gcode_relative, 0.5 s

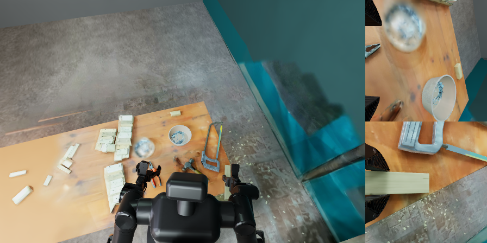R 324 -312 22, 50 -4 -86, -7 -100 0, 38. L 364 225 115, 79 -14 -60, -18 -98 0, 105. Camera -129 28 1473, 53 0 -85, 3 -100 2

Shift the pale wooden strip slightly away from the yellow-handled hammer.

T1 G91 G1 X-1.4 Y1.1 Z38.4 A0.1 B0.1 C-0.2 S0.0
